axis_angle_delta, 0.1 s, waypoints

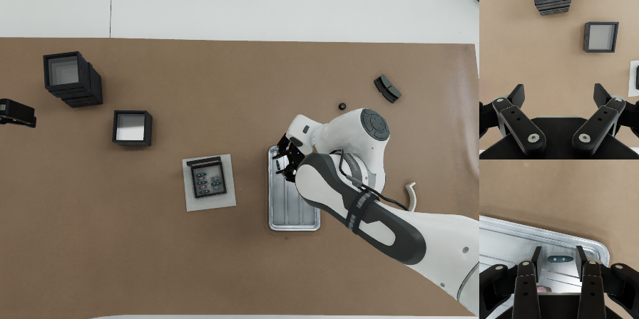R 545 -128 23, -10 40 -91, 98 22 -2, 40. L 581 421 315, 3 -1 -100, 0 -100 1, 88. Camera 427 7 886, 15 -3 -99, 0 -100 3

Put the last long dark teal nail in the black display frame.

right position: 0.2 0.0 -0.6; rotation: -0.32 -0.65 -0.69 0.9; gripper: 4.0
left position: 0.0 0.0 0.0
